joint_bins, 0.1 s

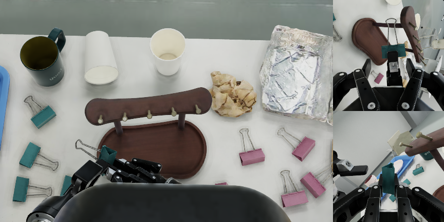R joints 21 6 19 46 75 26 -33, 304 103 177, 49 87 -3, 64 -38 -67, 21. L joints -7 35 -25 -122 -123 -37 -24, 273 118 195, 68 -36 -64, 53 -36 77, 68. Camera 48 -13 1149, 35 1 -94, 2 -100 0

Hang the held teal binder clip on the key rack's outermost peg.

133 123 122 132 139 129 125 0 126 136 126 131 127 144 133 196
